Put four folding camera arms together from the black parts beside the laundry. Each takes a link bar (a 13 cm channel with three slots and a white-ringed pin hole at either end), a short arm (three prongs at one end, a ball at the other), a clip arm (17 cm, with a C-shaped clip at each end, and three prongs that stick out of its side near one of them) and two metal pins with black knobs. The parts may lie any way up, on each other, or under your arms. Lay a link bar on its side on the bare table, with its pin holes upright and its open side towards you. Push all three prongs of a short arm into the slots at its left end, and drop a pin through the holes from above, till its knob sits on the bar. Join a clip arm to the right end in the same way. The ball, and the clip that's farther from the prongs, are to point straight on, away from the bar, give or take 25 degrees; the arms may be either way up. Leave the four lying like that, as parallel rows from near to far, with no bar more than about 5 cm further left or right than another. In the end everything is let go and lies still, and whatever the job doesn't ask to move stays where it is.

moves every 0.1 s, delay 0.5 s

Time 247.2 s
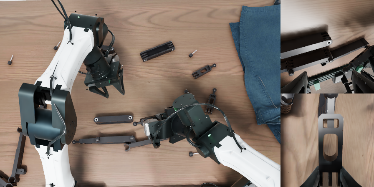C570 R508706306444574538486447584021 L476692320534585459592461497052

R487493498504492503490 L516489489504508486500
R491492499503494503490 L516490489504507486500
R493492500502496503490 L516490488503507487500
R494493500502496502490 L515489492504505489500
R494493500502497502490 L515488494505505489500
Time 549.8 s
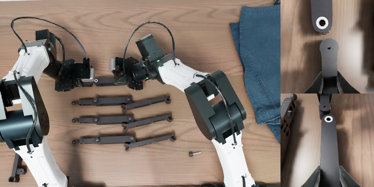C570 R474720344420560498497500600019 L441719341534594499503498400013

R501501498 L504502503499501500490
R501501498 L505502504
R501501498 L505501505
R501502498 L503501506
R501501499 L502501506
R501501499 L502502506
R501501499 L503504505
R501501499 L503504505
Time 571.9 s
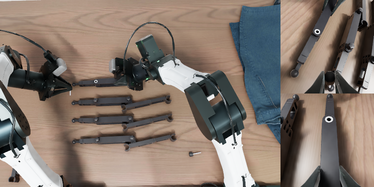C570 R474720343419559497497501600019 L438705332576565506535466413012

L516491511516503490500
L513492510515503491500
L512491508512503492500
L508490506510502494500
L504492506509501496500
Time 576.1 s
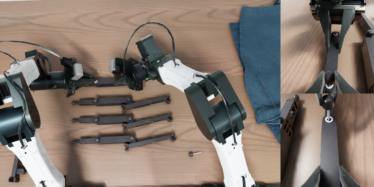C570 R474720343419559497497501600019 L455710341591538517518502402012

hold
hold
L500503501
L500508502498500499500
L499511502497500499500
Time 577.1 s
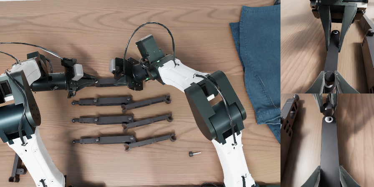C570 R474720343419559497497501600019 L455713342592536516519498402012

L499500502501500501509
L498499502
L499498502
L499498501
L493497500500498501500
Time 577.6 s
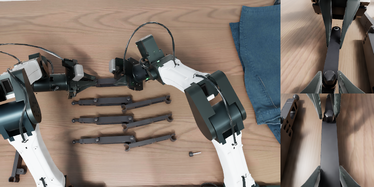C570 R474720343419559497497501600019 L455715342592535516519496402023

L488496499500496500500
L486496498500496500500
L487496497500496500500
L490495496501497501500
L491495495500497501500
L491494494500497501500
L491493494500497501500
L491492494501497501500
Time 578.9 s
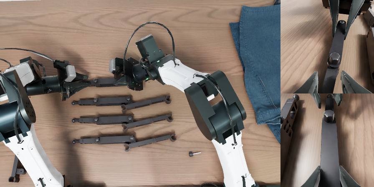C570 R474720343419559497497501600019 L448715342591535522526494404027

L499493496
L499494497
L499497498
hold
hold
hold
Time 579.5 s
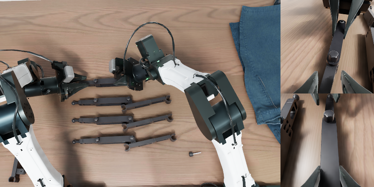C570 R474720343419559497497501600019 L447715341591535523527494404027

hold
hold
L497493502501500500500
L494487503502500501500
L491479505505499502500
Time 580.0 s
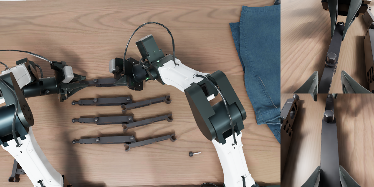C570 R474720343419559497497501600019 L447713340590536524527495404027

L489473508507500503500
L486466497506498503500
L484465486504497503500
L479476476500493506525
L477491469497491509525
L484503476495493508511
L482508477492491509500
L479511474490489510500
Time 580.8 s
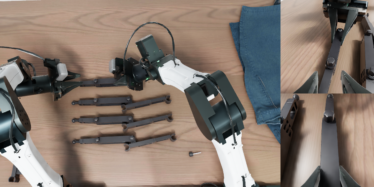C570 R474720343419559497497501600019 L443704339589536527530496405027

L473511469487485511500
L471511468487484511500
L472512468486483510500
L473512468485483510500
L473511469485482510500
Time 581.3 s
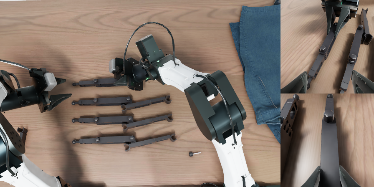C570 R474720343419559497497501600019 L435699328581546536542498409052

L473511469486482509500
L473511469486481508500
L474512469486481508500
L474511470486481508500
L474511469486481507500
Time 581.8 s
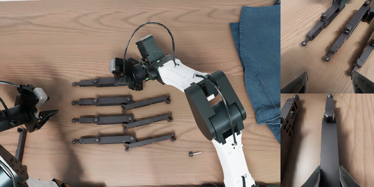C570 R474720343419559497497501600019 L424701314563563546562495422052

L475512469486481506500
L475512469486481505500
L476511469486481505500
L476511469487480505500
L478511470487481504500
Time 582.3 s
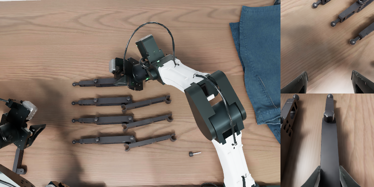C570 R474720343419559497497501600019 L413703302542576549581494441052

L481510472488482503500
L485509478490486502500
L487508482491488502500
L489507485492490501500
L491507486493491501500
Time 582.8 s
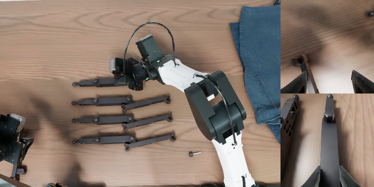C570 R474720343419559497497501600019 L403705289522586546594495465052

L494506490495494500500
L495505492496494500500
L494505493496494500500
L494505492495494501500
L494505491495494501500
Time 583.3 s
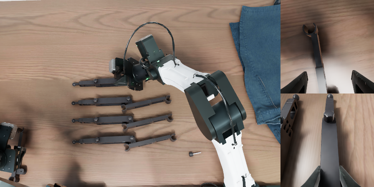C570 R474720343419559497497501600019 L398707282510591539598497482052

L494505491495494500500
L495505493496496500500
L497504496497497499500
L499504498
L499504498
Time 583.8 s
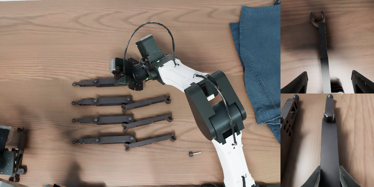C570 R474720343419559497497501600019 L396708279506593536599498489052

L499503498
L499503499
L500503499
L500503499
L500502500
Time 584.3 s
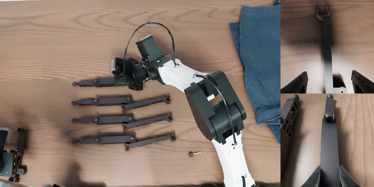C570 R474720343419559497497501600019 L395708277503594534600499492052

hold
hold
hold
hold
L505509501500501498500
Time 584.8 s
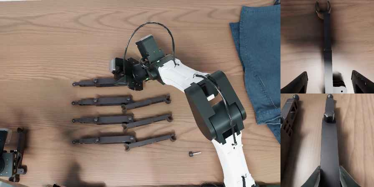C570 R474720343419559497497501600019 L395708277504594533600498494052

L509517501499502497500
L512518500499502496500
L509517500499501497500
L504516504
L505517504
L507516503
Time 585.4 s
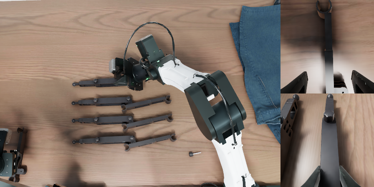C570 R474720343419559497497501600019 L394710277504594533600498494052

L508512502
L506510502500501499500
L504509502
L503510503500501500500
L502510504500501501500
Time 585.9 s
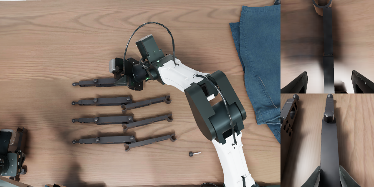C570 R474720343419559497497501600019 L395716278505594533600497494052

L504508502
L506505500
L507504500
L506503500
L506503500
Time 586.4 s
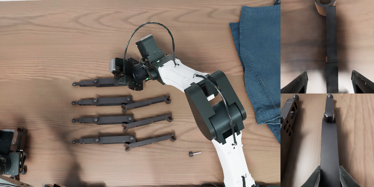C570 R474720343419559497497501600019 L394720279503594533600499494052

L506503500500501499493
L504503500500501499493
L503501501500500499486
L501500501500500500486
L501500501500500500486
L500500500500500500486
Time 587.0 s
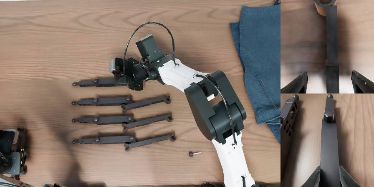C570 R474720343419559497497501600019 L394721279503594533600499494050

L500500500500500500486
L500500500500500500487
L500500500500500500489
L500500500500500500492
L500500500500500500493
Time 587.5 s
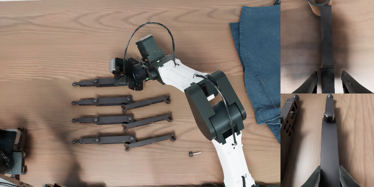C570 R474720343419559497497501600019 L395721279504594533600498494026

L500500500500500500495
R500500500500500500534 L496492501501500502495
R500500500500500500534 L493485503502500503490
R499499499500499501518 L491475504503500505490
R499496498 L487466507504501507490
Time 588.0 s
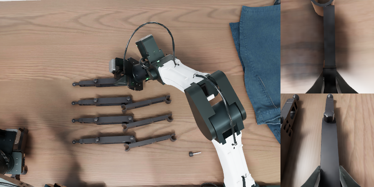C570 R474720343419559497497501600019 L395721279504594533600498494011

R499487500501499502500 L493459513505505509490
R500478501502499503500 L503456518505509508490
R500470502503499504500 L516462522504512506490
R499462504505499504500 L521468524504514505490
R499454506506499505500 L526473524503514504490
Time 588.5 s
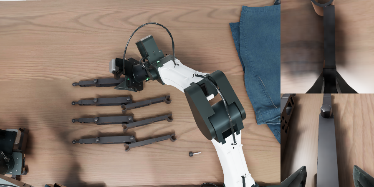C570 R474721344421561498498500600052 L396719279504594533600498494011

R498454508508499506500 L515478517503509503490
R499444511510499507500 L515479517502508502490
R501437511510499507500 L521479519501510501490
R502430511510499507500 L527478522501512501490
R513434512510501506500 L529480521501512501490
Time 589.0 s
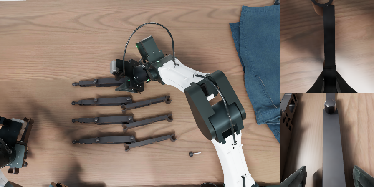C570 R475722342422562496498504600052 L403708285506594534597502478011

R524443510510502504500 L531482520500512500490
R534453507508503501500 L532484518500512499490
R540468505507503498500 L531486521501511500490
R541479506508503496500 L530488524501511501490
R541485507509503495500 L529489525501511501490
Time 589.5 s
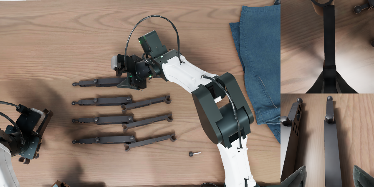C570 R478713343422562497500504600052 L416704291514594530592499460011

R542486507508503494500 L528489526502510501490
R542485508508502493500 L528489528502510501490
R542485509509502493500 L529489528502510501490
R542484509510502494500 L530489530503510501490
R543483509509501494500 L531488530503510501490
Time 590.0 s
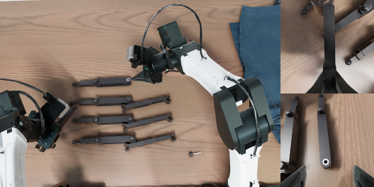C570 R492706345425566503507503600052 L432701298522595524580496441011

R542482508508501493500 L530488530503510501490
R542482509509500493500 L531488531504511500490
R542479512510499493500 L532488532504512500490
R542477514510499494500 L533488531504512500490
R542475517511499494500 L534488531504512500490
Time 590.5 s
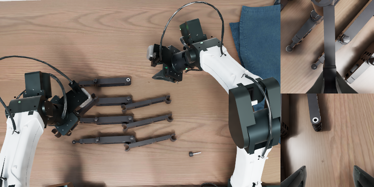C570 R511708347432573507513503599052 L446700307526595518568495427011

R542476518511499494500 L535489530504513500490
R542478516509498493500 L535489530503513500490
R543481511507496493500 L534489529503513499490
R543486506505494492500 L534489528503514499490
R544493502502493492500 L535489528504515499490
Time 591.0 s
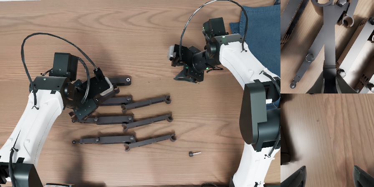C570 R529710347441580507518505598052 L460699316529595513553496415011

R531497504503493494500 L526491520504512499490
R517496507505494496500 L528494519503513499490
R506494508506495498500 L532496521501515499490
R502492507505496499500 L537497524501516499490
R501492507505497499500 L537500523502517498490
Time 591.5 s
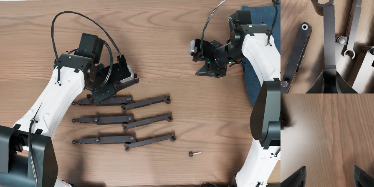C570 R547706348448585506518504598052 L474698327531595510538497408011

R501492507504498499500 L538501524503517497490
R501493507504498500500 L539503525503517497490
R500494505503499500500 L528501517502513497490
R499497503 L527502517502513497490
R499498502 L530502521503514497490
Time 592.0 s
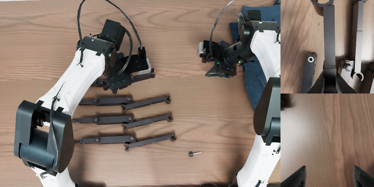C570 R553707348451587504515504599052 L487699335530595504523497403011

R500498501 L538505525504516497490
L528504515502513497490
L515513501498511499490
L504519492495510500490
L502524489494509501490
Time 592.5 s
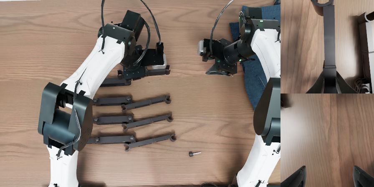C570 R553705349451587506513501599052 L498702343531595500507498400011

L503522489495508500490
L504519494497506499490
L504518498499505498490
L505519502501504497490
L504517501500503497490
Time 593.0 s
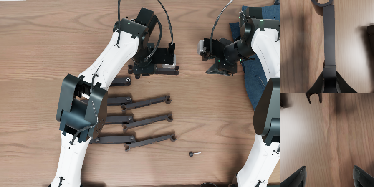C570 R553705349451587506513501599052 L505709347530595495494496400011

L503514499499502498490
L503512500499502498490
L503512500500502498490
L503513501500502498490
L503513500499502498490
